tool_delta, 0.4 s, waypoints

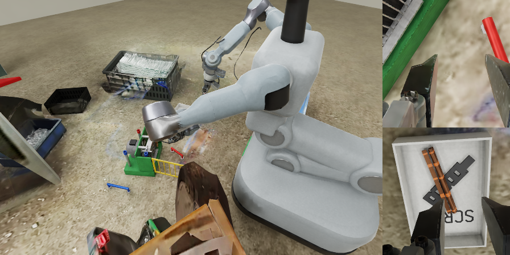R 85 852 1135, -15 99 6, -38 0 -92, 28. L -119 922 787, -37 89 27, 84 20 50, 33. Camera 1090, 0 71 70, 100 0 0

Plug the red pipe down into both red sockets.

R500500500500500500499 L463561538521500475499
